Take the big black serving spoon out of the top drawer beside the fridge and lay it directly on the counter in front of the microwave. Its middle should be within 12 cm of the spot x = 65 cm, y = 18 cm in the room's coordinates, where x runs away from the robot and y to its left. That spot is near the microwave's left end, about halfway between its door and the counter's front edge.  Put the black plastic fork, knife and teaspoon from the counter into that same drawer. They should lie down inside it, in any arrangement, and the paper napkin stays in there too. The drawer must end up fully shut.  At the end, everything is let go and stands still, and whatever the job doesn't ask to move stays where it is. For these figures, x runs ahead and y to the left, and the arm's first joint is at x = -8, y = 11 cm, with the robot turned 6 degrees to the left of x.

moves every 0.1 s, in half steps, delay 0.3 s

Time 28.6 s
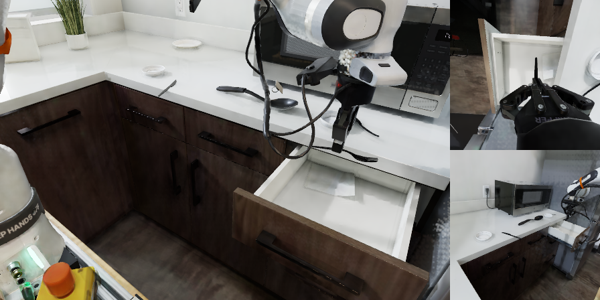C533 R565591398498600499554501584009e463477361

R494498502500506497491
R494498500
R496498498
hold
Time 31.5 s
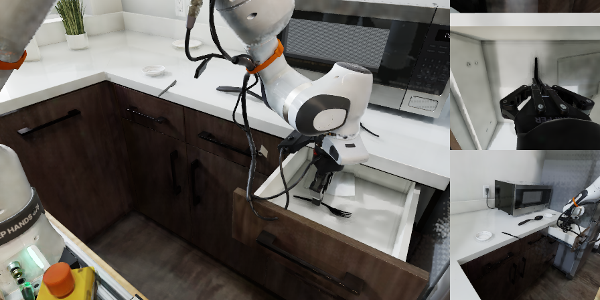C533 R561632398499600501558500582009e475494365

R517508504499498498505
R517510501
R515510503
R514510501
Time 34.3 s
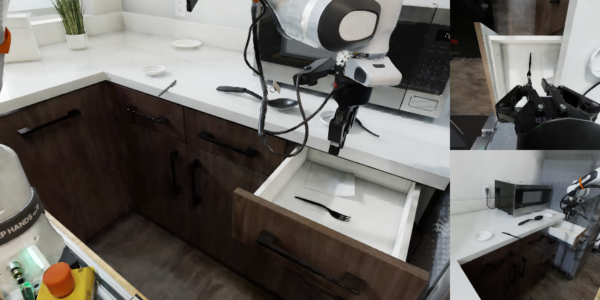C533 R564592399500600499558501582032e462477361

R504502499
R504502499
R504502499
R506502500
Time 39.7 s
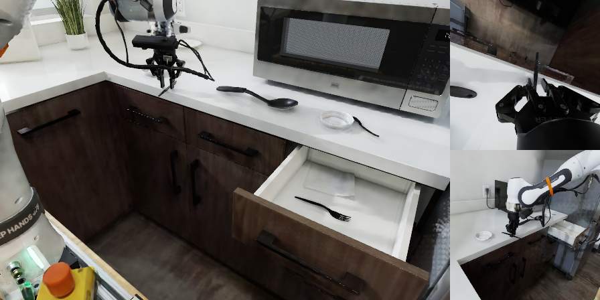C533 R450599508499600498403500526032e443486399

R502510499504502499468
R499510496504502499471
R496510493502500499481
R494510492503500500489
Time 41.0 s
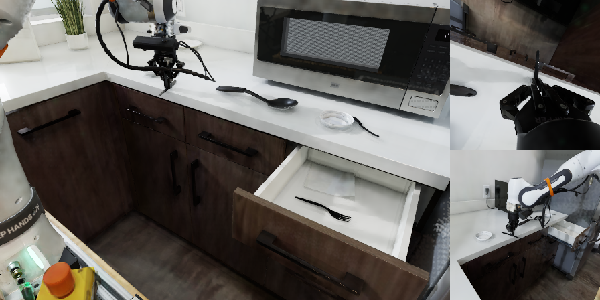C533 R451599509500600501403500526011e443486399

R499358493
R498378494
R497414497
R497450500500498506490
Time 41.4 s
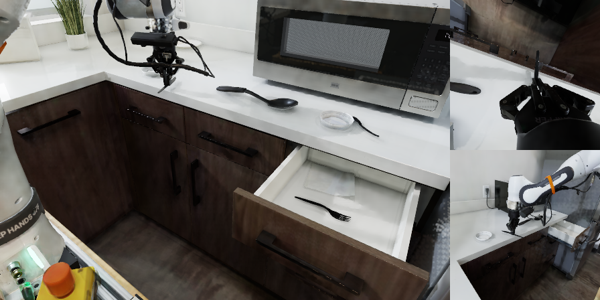C533 R451594508501600500404501526011e441483397

R496474501498496507490
R496480501498496507490
R494480502498496507490
R497480505500498506490
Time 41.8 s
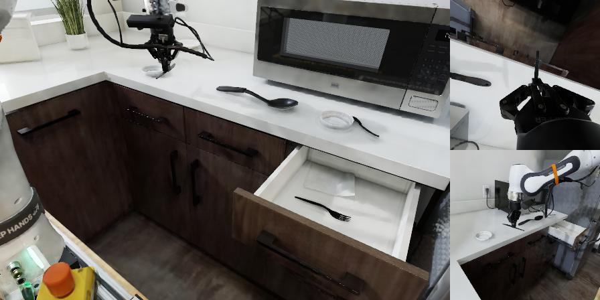C533 R451583508503600501404503528011e439478394

R498482507
R501488507
R500494506
hold
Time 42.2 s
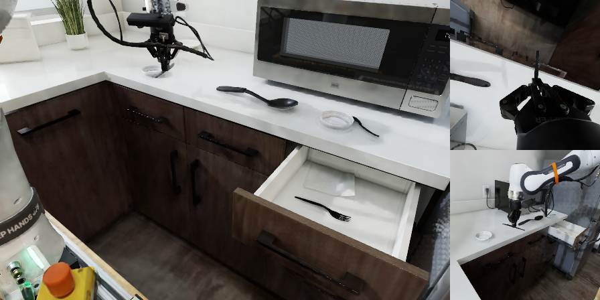C533 R450582507501600500404501527011e439478394

hold
R498504501
R498504501
R498504501
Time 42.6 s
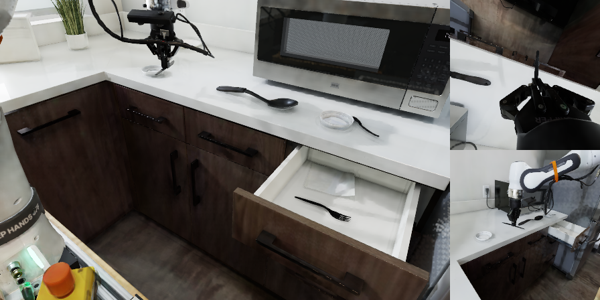C533 R450580508500600500404500526011e439478393

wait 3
R535506489500512500490e507500496
R626520451498544501490e526498478
R754538381496590501490e549492453
R726534392497578500490e542492457
R798538320499610498490e552484432
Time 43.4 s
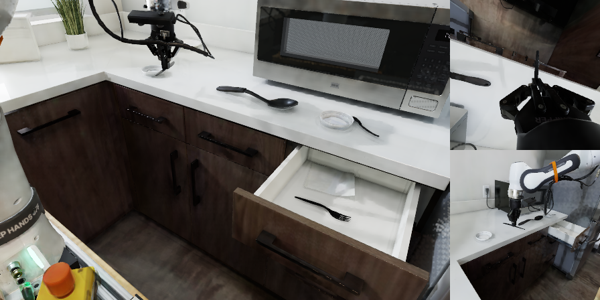C533 R452581507500600500404500529011e441478393

R695522365500584497490e530482448
R759526274499620496490e533474422
R676514327500592494490e516474439
R735512224499626493490e520466412
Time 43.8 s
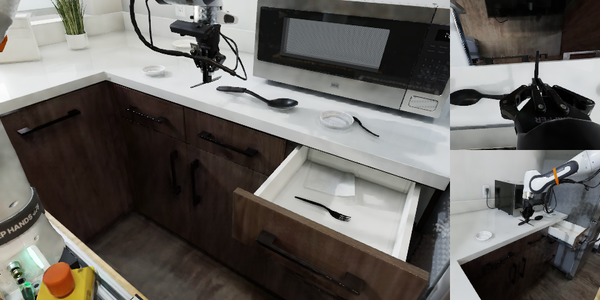C533 R492587488497600497426500567011e449479387

R657504293499596493490e505468432
R687500202501624492490e509464411
R617496285501592492490e497468434
R626494219501610492490e495466420
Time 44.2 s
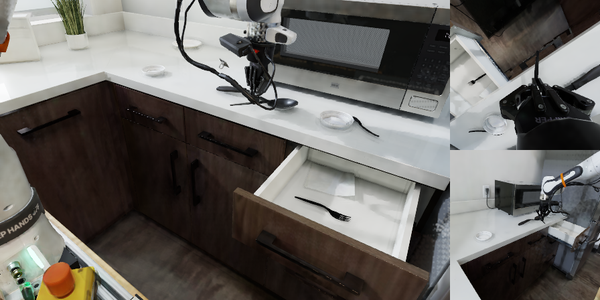C533 R527591457496600497472502596011e456478377

R573494304502580493490e487470445
R569492279502586490490e486470441
R546490316501574492490e483472452
R521490374502552493490e481476466
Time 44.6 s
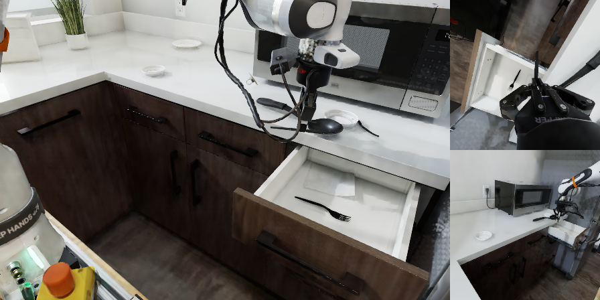C533 R552592418496600498523502597011e459476367

R501490433500530494490
R489492481500516494490
R485494497500510494490
R486494496500508494490
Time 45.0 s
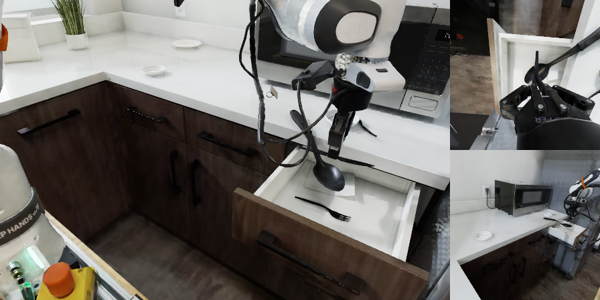C533 R562592392498600499552502585011e460475360

R489494491502508496490
R490494488500506497490
R492496488
R495498491
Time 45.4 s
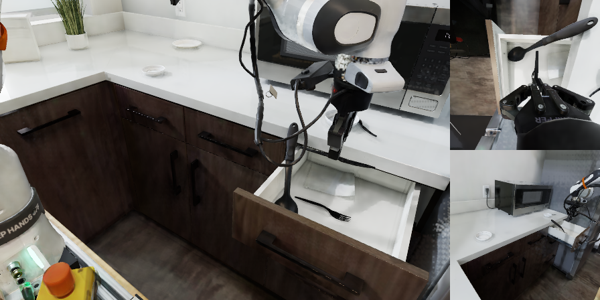C533 R561592392499600500555501583011e459474359

hold
hold
R503502503
R503502503
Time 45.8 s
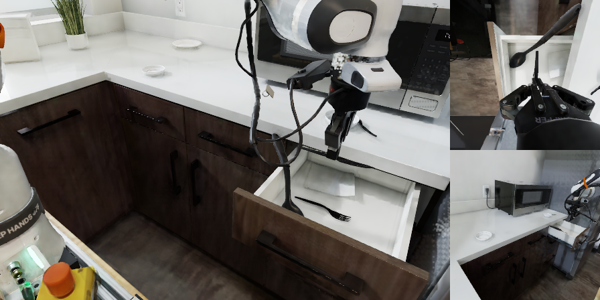C533 R560591390500600500557500582011e457472359

R504502502
R504502502
R504502502
R504502502
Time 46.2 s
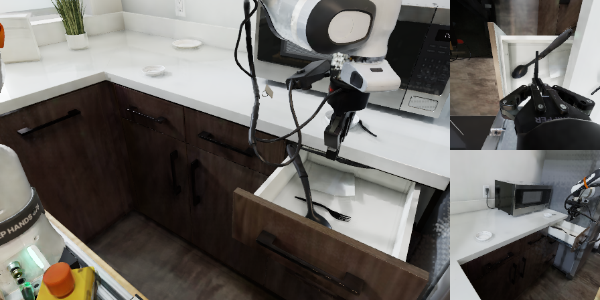C533 R560591390500600500557500582011e457472359

R504502502
R504502502
R504532502
R504562502
R504588502
R503604500
R502608499
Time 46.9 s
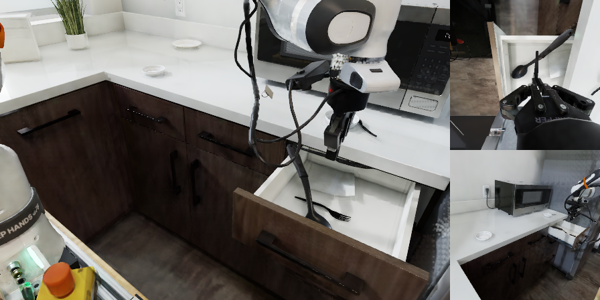C533 R560592391500600500557500582011e458473359

R502604499
R500602500
R500600500
R501598502
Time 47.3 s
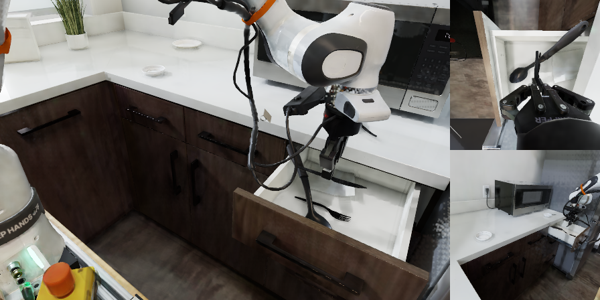C533 R560606391500600500557500582011e463478361

R504598502
R506598500
R510578502
R512556505
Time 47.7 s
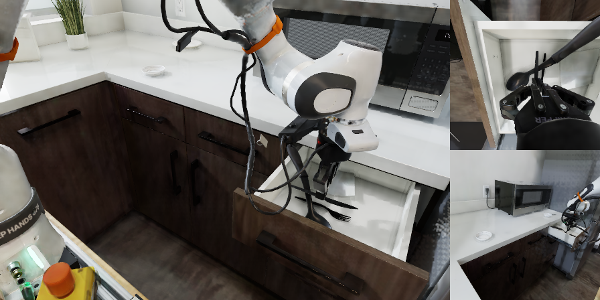C533 R559621390499600500557500582011e469484362

R500500500
R500500500
hold
hold
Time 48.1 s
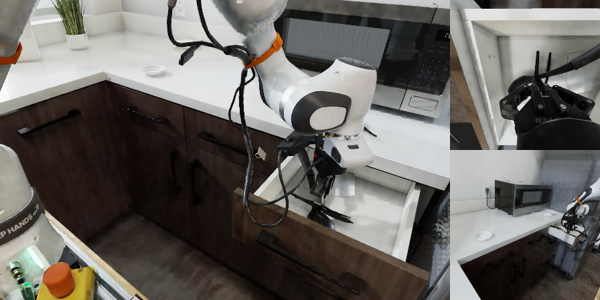C533 R559627389500600500558500582011e471488363

R506474495500514500490
R514448488500530500490
R535450470500542500490
R549462453500546503490
R559482442500548503490
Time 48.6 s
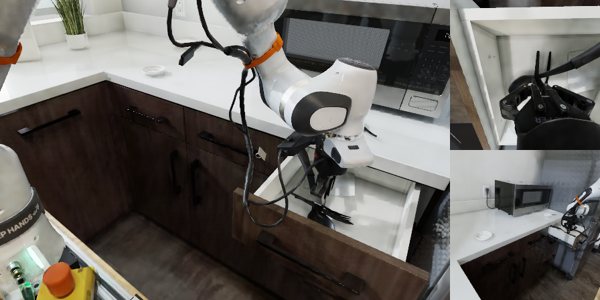C533 R559627388500600500561500580011e471488363

R565500437501548504490
R558530448501540504490
R552552459501530504490
R535562476500518506490
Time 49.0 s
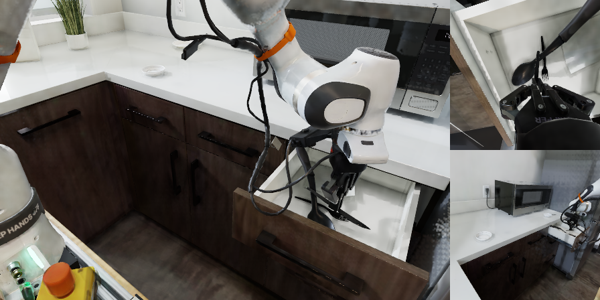C533 R567621381502600500577499563011e471487362

R523562491500510506490
R516552500501506504490
R513544502
R511536504
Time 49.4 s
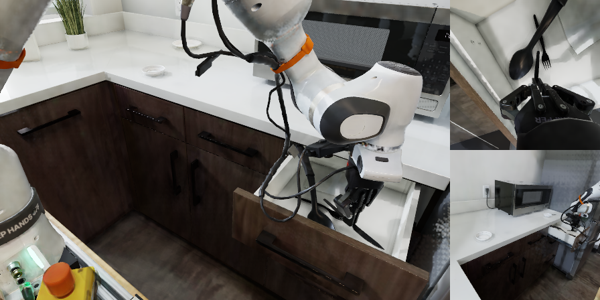C533 R573626375502600499586499552011e475493361

R513532502
R513522502503502500514
R511514504503502500513
R511508504503502500513
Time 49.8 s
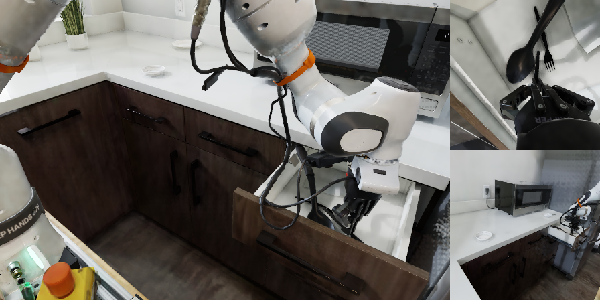C533 R573632374500600499586501551011e478497362

R510506502
R510506502
R508506504
R507506502
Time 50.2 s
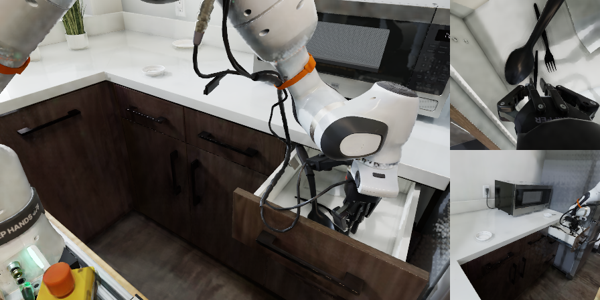C533 R573634374500600499586501551024e479499362

R504506502
R501504502
hold
hold
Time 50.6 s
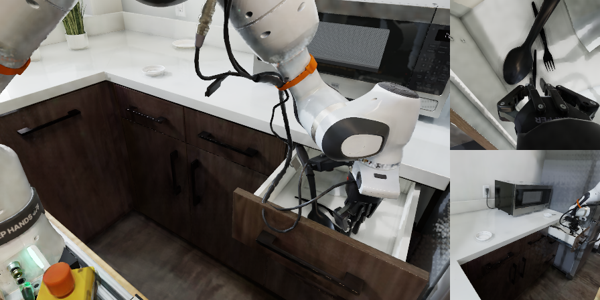C533 R574634375500600499587500550024e479499362

R498450501
R497402500
R483368511503504503500
R470350520504508505500
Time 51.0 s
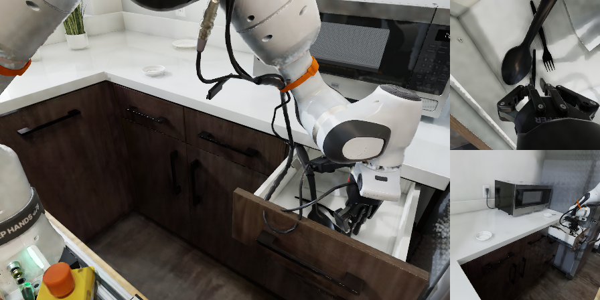C533 R575635375501600500587500550024e479499361

R449372533514522507520
R431402543521532509520
R418434549525540511517
R414454550525544511507
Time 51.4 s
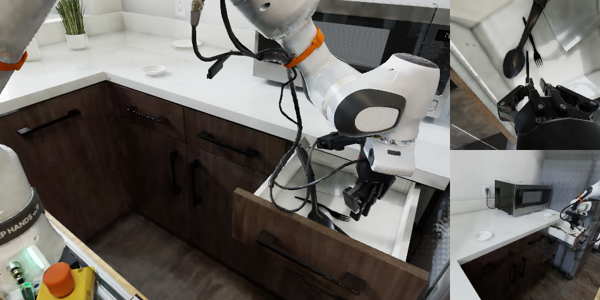C533 R577619377501600502588498547026e475493360

R414462547525544511500
R422464541523540509500
R434466530518534506500
R442470521514528504500
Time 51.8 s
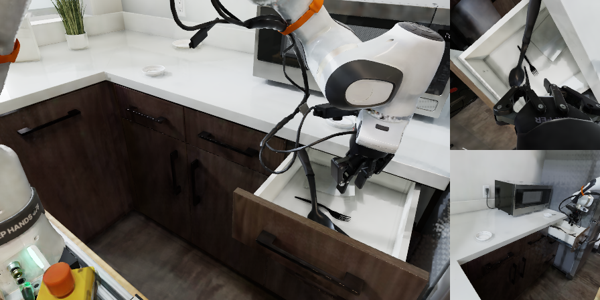C533 R571609387499599516596497528044e470484359

R448476516511524504500
R454480513510520502500
R461486504506514500500
R464486501503512500500
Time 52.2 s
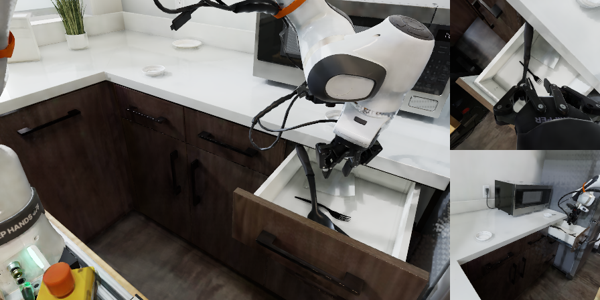C533 R565605393498596527599499512044e466480358

R466488500503512500500
R466486503503514500500
R464486504504514499500
R464486504504514499500
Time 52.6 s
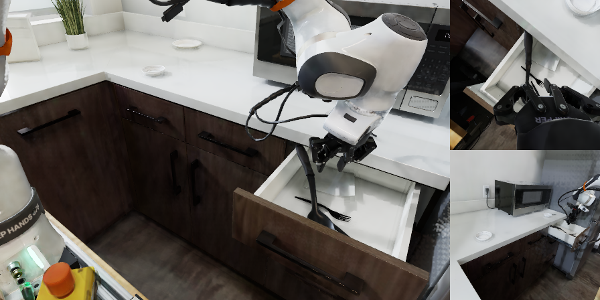C533 R562603396499595531600500505044e464478357

R467488499503510500500
R471490493500506500500
R475492489
R475494489
